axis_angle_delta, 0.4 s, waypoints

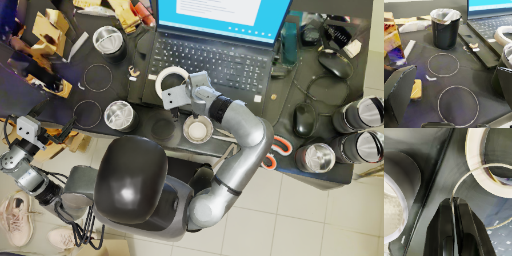R 267 -54 76, -5 4 -100, 92 39 -3, 2. L 153 285 135, 90 -33 -28, -33 -94 4, 82. Camera 90 -81 1007, 11 2 -99, 22 -98 0

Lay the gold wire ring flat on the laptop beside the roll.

right position: 1.3 -4.4 -0.4; rotation: -0.26 -0.95 -0.17 1.6; gripper: 0.0
left position: 0.0 0.0 0.0
